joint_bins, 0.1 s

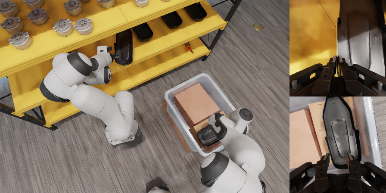R joints 13 33 9 -115 -11 150 -4, 573 -26 25, 5 0 -100, -19 -98 -1, 36. L joints 151 27 -54 -156 39 204 -45, 124 747 128, 47 52 -71, 85 -49 21, 4. Camera 4 -4 1167, 16 33 -93, 90 -44 0

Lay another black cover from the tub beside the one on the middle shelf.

128 137 129 136 125 129 123 96 128 128 131 130 125 128 128 1
